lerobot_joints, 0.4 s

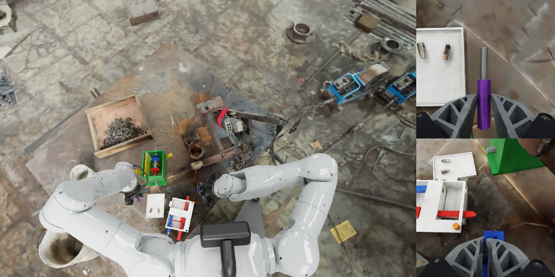R joints -3 -54 -24 -129 91 35 -23, 262 66 136, 13 52 -84, 97 -24 0, 5. L joints 138 42 -85 -104 47 -38 -8, 265 385 59, -17 1 -98, 6 100 0, 14. Camera 51 39 1213, 41 -2 -91, -5 -100 -1
{"right_j1.pos": -2.6, "right_j2.pos": -53.9, "right_j3.pos": -24.0, "right_j4.pos": -128.7, "right_j5.pos": 91.2, "right_j6.pos": 34.7, "right_j7.pos": -22.8, "right_grip.pos": 6, "left_j1.pos": 138.2, "left_j2.pos": 41.7, "left_j3.pos": -85.0, "left_j4.pos": -104.4, "left_j5.pos": 46.6, "left_j6.pos": -37.8, "left_j7.pos": -8.2, "left_grip.pos": 18}

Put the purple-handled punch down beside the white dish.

{"right_j1.pos": -2.6, "right_j2.pos": -53.9, "right_j3.pos": -24.0, "right_j4.pos": -128.7, "right_j5.pos": 91.2, "right_j6.pos": 34.7, "right_j7.pos": -22.8, "right_grip.pos": 0, "left_j1.pos": 132.3, "left_j2.pos": 38.9, "left_j3.pos": -79.1, "left_j4.pos": -111.4, "left_j5.pos": 11.3, "left_j6.pos": -24.2, "left_j7.pos": -23.9, "left_grip.pos": 0}
